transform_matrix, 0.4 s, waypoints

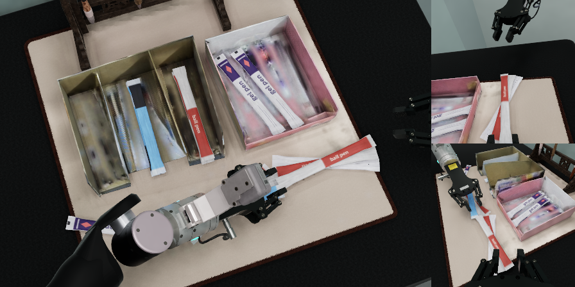R 424 -313 122, 33 82 -47, 93 -38 0, 28. L 405 -113 50, 21 -85 -49, -98 -17 -12, 27. Camera 179 49 1000, 31 -9 -95, -28 -96 0
right matrix: 0.176 0.926 0.335 0.424 0.437 -0.378 0.816 -0.313 0.882 0.003 -0.471 0.122; gripper: 0.028
left matrix: -0.022 -0.978 0.210 0.405 -0.502 -0.171 -0.848 -0.113 0.864 -0.124 -0.487 0.050; gripper: 0.027

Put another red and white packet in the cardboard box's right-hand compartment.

right matrix: 0.175 0.926 0.335 0.424 0.438 -0.378 0.816 -0.313 0.882 0.003 -0.471 0.122
left matrix: -0.022 -0.978 0.209 0.407 -0.504 -0.170 -0.847 -0.129 0.863 -0.124 -0.489 0.025; gripper: 0.028
